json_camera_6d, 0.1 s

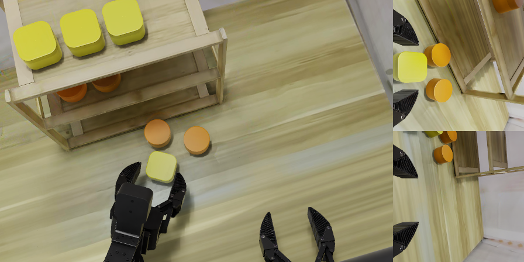R 164 151 863, -11 -73 67, 99 -12 3, 67. L -74 81 917, 20 -58 79, 97 25 -6, 68. Camera 979, 0 -22 -98
{"right": {"position": [0.164, 0.151, 0.863], "rotation": [-0.059, -0.671, -0.739, 0.992, -0.122, 0.032], "gripper": 0.067}, "left": {"position": [-0.074, 0.081, 0.917], "rotation": [0.160, -0.775, -0.611, 0.967, 0.247, -0.060], "gripper": 0.068}}

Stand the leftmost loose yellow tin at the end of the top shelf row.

{"right": {"position": [0.164, 0.151, 0.863], "rotation": [-0.059, -0.671, -0.739, 0.992, -0.122, 0.031], "gripper": 0.068}, "left": {"position": [-0.074, 0.080, 0.923], "rotation": [0.160, -0.776, -0.611, 0.967, 0.246, -0.058], "gripper": 0.068}}
